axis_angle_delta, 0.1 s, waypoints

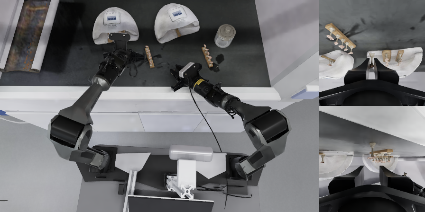R 389 -6 53, 66 67 -34, -71 71 -1, 26. L 433 201 99, 67 -1 -74, 2 100 0, 9. Camera -44 40 852, 31 2 -95, 5 -100 0

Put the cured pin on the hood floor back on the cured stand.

right position: 0.5 0.5 -1.0; rotation: 0.81 -0.34 -0.48 0.9; gripper: 2.6
left position: 0.0 0.0 0.0; rotation: 0.77 0.39 -0.50 0.4; gripper: 0.8
